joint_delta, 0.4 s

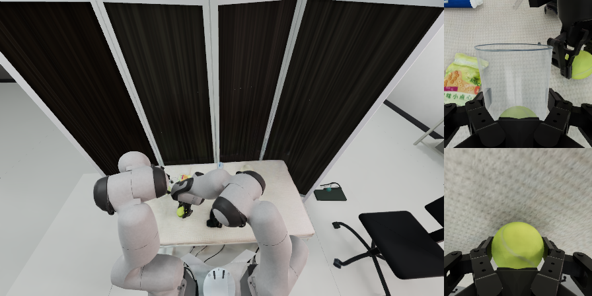R joints 43 32 4 -119 54 147 13, 359 227 33, -26 42 -87, -85 -53 -1, 60. L joints -6 21 26 -124 -48 114 101, 496 310 110, -3 -61 -80, -100 5 0, 71. Camera -122 -7 1097, 71 -3 -71, -3 -100 1

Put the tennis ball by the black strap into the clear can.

R502482496494491491514460 L500500500500500500500460
